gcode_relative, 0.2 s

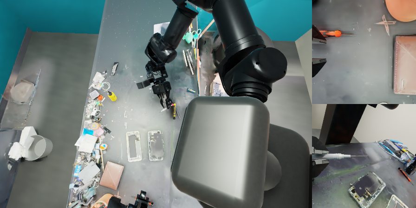R 190 -200 148, -53 71 -46, 68 4 -73, 9. L 178 253 58, 5 -13 -99, 0 -99 13, 25. Camera 178 26 897, 9 -28 -96, -95 -30 0

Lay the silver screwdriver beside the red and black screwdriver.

T1 G91 G1 X0.3 Y11.4 Z-0.7 A0.0 B0.8 C-1.4 S0.0
T2 G91 G1 X2.5 Y-7.2 Z6.1 A-2.3 B-1.3 C0.0 S25.9
